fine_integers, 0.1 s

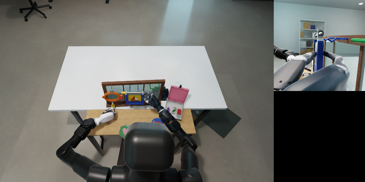R 520 10 245, 9 95 28, 99 -11 4, 13, tips 1 94 166, 1 132 180, -12 97 120, -32 101 120, -51 103 118. L 497 245 71, 97 -5 -22, -5 -100 -2, 29, tips -13 109 156, -14 161 161, 5 116 106, 20 117 104, 41 119 104. Camera -81 41 1200, 56 1 -83, 3 -100 1
51951,990,24456,-10399,-9826,-14455,1300,105,9437,16601,128,13164,17979,-1199,9666,12011,-3215,10082,11971,-5059,10312,11844,49717,24510,7148,24420,-891,19514,2886,-1326,10916,15576,-1374,16113,16128,477,11588,10639,2016,11661,10363,4112,11918,10438

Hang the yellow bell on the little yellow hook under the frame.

52669,1137,24587,-10294,-9784,-14423,0,109,9423,16608,130,13100,17957,-1199,9666,12011,-3215,10082,11971,-5059,10312,11844,49715,24522,7169,24418,-887,19514,3554,-1325,10923,15574,-1369,16062,16123,473,11590,10625,2016,11661,10363,4112,11918,10438
